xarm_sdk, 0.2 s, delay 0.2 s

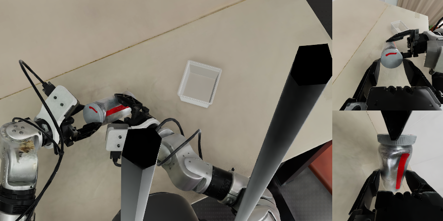R 362 -16 87, 84 41 -36, 52 -43 74, 53. L 348 42 130, 22 -77 -60, -92 -37 14, 50. Camera -20 19 1078, 32 -12 -94, -36 -93 0
right.set_servo_cartesian([361.6, -15.9, 86.9, 115.7, -35.0, 100.6])
right.set_gripper_position(524)
left.set_servo_cartesian([347.9, 41.9, 130.3, 166.9, -51.6, -57.7])
left.set_gripper_position(494)

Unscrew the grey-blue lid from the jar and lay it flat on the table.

right.set_servo_cartesian([360.4, -13.9, 86.7, 115.9, -35.2, 101.4])
right.set_gripper_position(120)
left.set_servo_cartesian([343.6, 51.7, 136.0, 147.0, -43.9, -31.4])
left.set_gripper_position(82)
